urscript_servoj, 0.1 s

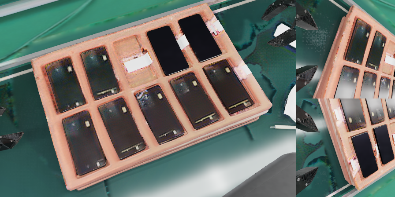R joints -5 -65 -1 -85 -7 17 79, 439 -467 149, 20 45 -87, 91 -41 0, 80. L joints -31 48 -25 -92 -2 32 -78, 499 263 141, 14 -56 -82, -97 -26 1, 82. Camera 152 56 839, 34 -17 -93, -45 -89 0
servoj([-0.0802, -1.1368, -0.0201, -1.4764, -0.1249, 0.2952, 1.3844]) # right
rq_move(66) # right
servoj([-0.5430, 0.8362, -0.4373, -1.6069, -0.0328, 0.5535, -1.3651]) # left
rq_move(62) # left

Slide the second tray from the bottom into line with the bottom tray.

servoj([-0.0688, -1.1735, -0.0651, -1.4976, -0.1490, 0.3184, 1.4185]) # right
rq_move(0) # right
servoj([-0.5717, 0.8635, -0.4188, -1.6502, -0.0221, 0.5950, -1.4020]) # left
rq_move(0) # left
